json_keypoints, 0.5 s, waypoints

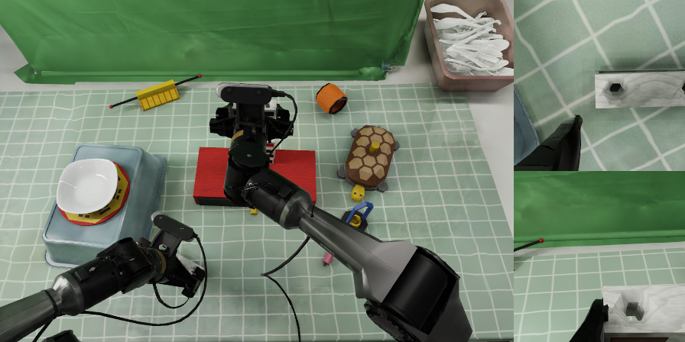R 435 -7 256, 86 -2 -51, -3 -100 0, 82. L 181 150 67, 23 -11 -97, -45 -89 0, 99. Camera 6 -30 848, 45 2 -89, 2 -100 -2
{"right": {"points": [331.8, -3.9, 316.6, 436.6, 44.3, 255.9, 433.9, -57.6, 255.9]}, "left": {"points": [153.3, 163.6, 183.4, 153.8, 97.4, 67.0, 207.6, 203.0, 67.6]}}

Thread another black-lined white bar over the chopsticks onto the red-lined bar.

{"right": {"points": [331.8, -4.7, 294.6, 435.9, 23.3, 233.6, 434.4, -38.2, 233.8]}, "left": {"points": [153.5, 163.8, 183.4, 153.9, 97.2, 67.1, 208.0, 203.6, 67.6]}}
